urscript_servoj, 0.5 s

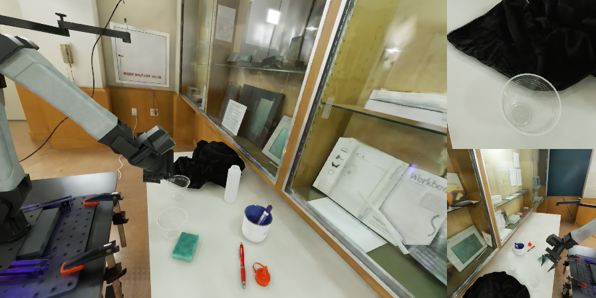R joints 2 94 46 -5 -37 -57, 366 85 139, 46 61 -64, 88 -40 25, 49. Camera 283 -463 527, 43 80 -41, 90 -42 13
servoj([0.0340, 1.6442, 0.8089, -0.0908, -0.6442, -1.0031])
rq_move(84)

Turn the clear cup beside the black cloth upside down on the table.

servoj([0.0480, 1.7096, 0.8029, -0.0791, -0.6688, -1.0447])
